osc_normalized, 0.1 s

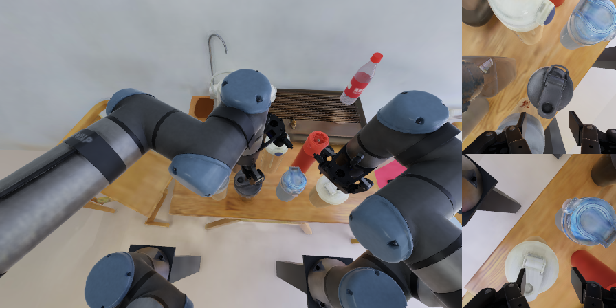R 284 -268 192, 0 0 -100, 76 65 0, 61. L 287 -6 228, 0 0 -100, -83 -57 0, 58. Camera 71 -2 752, 45 6 -89, 6 -100 -3

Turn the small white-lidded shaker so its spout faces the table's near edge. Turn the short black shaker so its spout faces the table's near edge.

[-0.002, -0.011, -0.002, 0.000, 0.000, -0.020, -0.40, -0.001, 0.000, -0.012, -0.001, -0.001, -0.024, -0.31]
